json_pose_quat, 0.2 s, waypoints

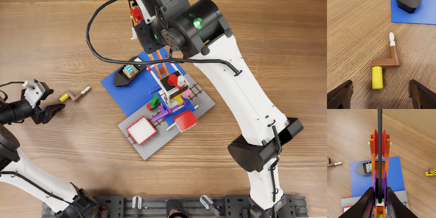R 408 54 330, 52 31 -79, 50 -86 0, 15. L 343 386 43, 51 -63 -59, -76 -65 4, 62. Camera 29 21 890, 31 1 -95, -1 -100 -1
{"right": {"position": [0.408, 0.054, 0.330], "rotation": [0.084, -0.914, -0.247, -0.309], "gripper": 0.015}, "left": {"position": [0.343, 0.386, 0.043], "rotation": [0.205, 0.812, -0.367, 0.404], "gripper": 0.062}}

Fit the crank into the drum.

{"right": {"position": [0.408, 0.055, 0.330], "gripper": 0.000}, "left": {"position": [0.333, 0.381, 0.040], "rotation": [0.225, 0.790, -0.348, 0.452], "gripper": 0.063}}
